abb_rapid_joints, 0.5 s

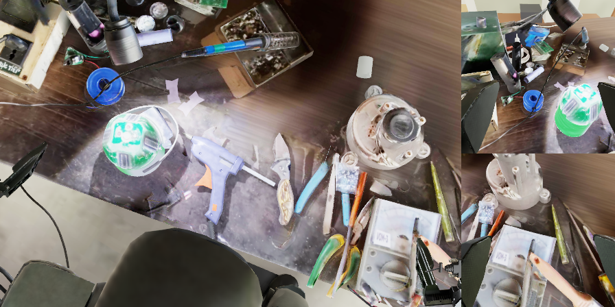R joints -6 -22 -40 -28 -15 51 81, 235 -268 146, 69 36 -63, 42 -91 -5, 82. L joints 12 17 79 -41 -22 50 -82, 152 292 226, 91 -30 -27, -30 -95 5, 82. Camera 111 -7 1017, 14 6 -99, 39 -92 0
T_ROB_R: MoveAbsJ [-6.0,-21.9,-39.7,-28.0,-14.9,51.2,81.4], vmax, fine, tool0;
T_ROB_R: g_MoveTo 81.8;
T_ROB_L: MoveAbsJ [12.0,17.1,79.2,-40.6,-22.1,50.3,-81.9], vmax, fine, tool0;
T_ROB_L: g_MoveTo 81.8;

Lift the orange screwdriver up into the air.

T_ROB_R: MoveAbsJ [-3.7,-22.3,-34.6,-28.0,-13.3,46.2,74.3], vmax, fine, tool0;
